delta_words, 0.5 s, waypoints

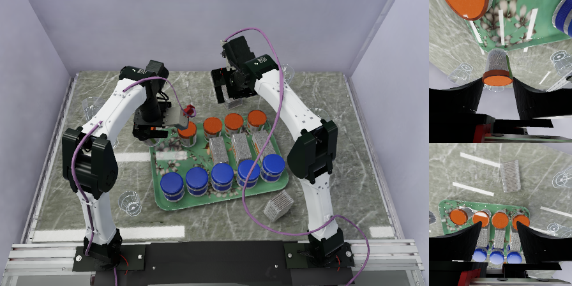R 75 784 649, -18 83 53, 95 2 30, 86. L -204 818 540, 2 100 6, -5 6 -100, 66. Camera 962, 2 86 51, 100 -2 0

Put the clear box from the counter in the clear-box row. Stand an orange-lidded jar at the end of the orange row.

R right 11 down 45 away 74 tipaway 7 ccw 7 tipleft 2 open 1 L right 37 down 29 away 24 tipnear 3 cw 6 tipleft 12 close 41
